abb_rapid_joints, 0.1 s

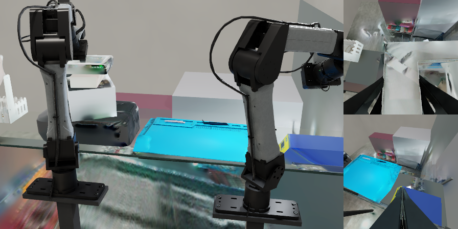R joints -48 76 68 -49 -52 -50, 302 -387 259, 81 28 -52, 32 -95 -1, 0. L joints 18 94 93 -52 5 8, 414 370 258, 61 10 -79, 16 -99 -1, 49. Camera -841 -181 580, 92 16 -36, 17 -99 0
T_ROB_R: MoveAbsJ [-48.2,76.2,67.9,-48.9,-52.4,-50.3], vmax, fine, tool0;
T_ROB_R: g_MoveTo 0.0;
T_ROB_L: MoveAbsJ [18.2,93.9,93.2,-51.5,5.5,7.7], vmax, fine, tool0;
T_ROB_L: g_MoveTo 49.0;

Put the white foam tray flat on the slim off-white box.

T_ROB_L: MoveAbsJ [18.3,93.6,93.1,-51.7,5.9,7.3], vmax, fine, tool0;
T_ROB_L: g_MoveTo 34.0;
